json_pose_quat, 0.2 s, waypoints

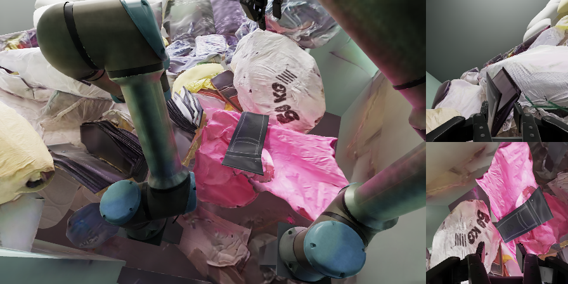R 468 -43 616, 22 -26 -94, -70 63 -34, 46. L 538 601 377, 19 95 -24, 66 -31 -68, 38. Camera -89 -19 867, 52 14 -84, 21 -98 -3
{"right": {"position": [0.468, -0.043, 0.616], "rotation": [0.049, -0.397, 0.901, -0.165], "gripper": 0.046}, "left": {"position": [0.538, 0.601, 0.377], "rotation": [0.543, -0.753, -0.228, -0.294], "gripper": 0.038}}

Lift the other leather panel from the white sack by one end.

{"right": {"rotation": [0.049, -0.397, 0.902, -0.165]}, "left": {"position": [0.542, 0.626, 0.374], "rotation": [0.544, -0.752, -0.229, -0.294]}}
